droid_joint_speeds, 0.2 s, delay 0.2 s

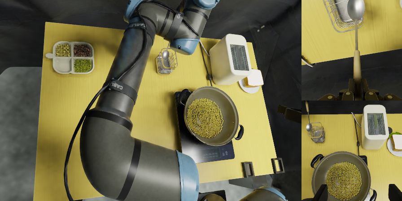R joints -72 -55 -110 -79 82 16, 379 -364 439, 49 -1 -87, -1 -100 0, 88. L joints -110 -136 -52 -59 89 -188, 788 -132 228, 36 -13 -92, 23 97 -5, 12. Camera 292 199 874, 24 -28 -93, -7 -96 27

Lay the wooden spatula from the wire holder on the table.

[0.00, 0.00, 0.00, 0.00, 0.00, 0.00, 0.00, 0.22, 0.53, -0.76, 0.01, -0.10, -0.54, 1.00]
